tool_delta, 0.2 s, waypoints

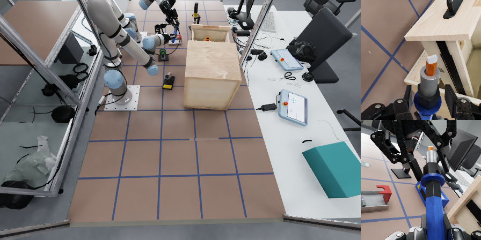R -35 734 1164, 55 31 77, 81 -44 -40, 23. L -17 697 1242, 59 64 -49, 45 -77 -45, 46. Camera 996, 1 88 48, 100 -2 0

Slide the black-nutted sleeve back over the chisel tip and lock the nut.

R500500500500500500478 L500500487500500500501
